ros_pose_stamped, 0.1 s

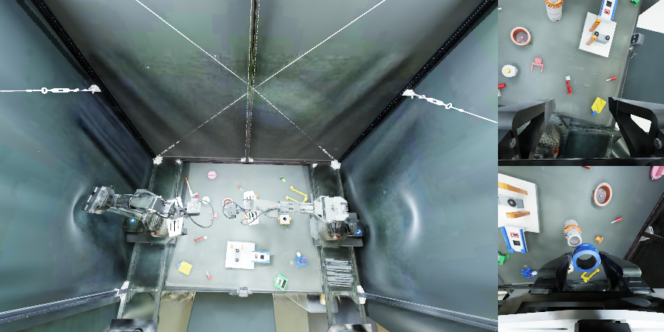R 61 -23 213, 16 4 -99, 97 17 17, 53. L -46 249 355, -13 -31 -94, -96 -20 20, 63. Camera -196 16 1252, 43 -2 -90, 1 -100 3
right_pose: {position: {x: 0.0606, y: -0.0225, z: 0.2129}, orientation: {x: 0.642, y: 0.762, z: 0.068, w: 0.050}}
right_gripper: {position: 0.0535}
left_pose: {position: {x: -0.0461, y: 0.2494, z: 0.3554}, orientation: {x: 0.772, y: -0.612, z: 0.046, w: 0.165}}
left_gripper: {position: 0.0630}

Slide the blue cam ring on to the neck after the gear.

right_pose: {position: {x: 0.0515, y: -0.0175, z: 0.2120}, orientation: {x: 0.654, y: 0.755, z: 0.035, w: 0.021}}
right_gripper: {position: 0.0417}
left_pose: {position: {x: -0.0370, y: 0.2601, z: 0.3240}, orientation: {x: 0.743, y: -0.654, z: 0.068, w: 0.121}}
left_gripper: {position: 0.0636}
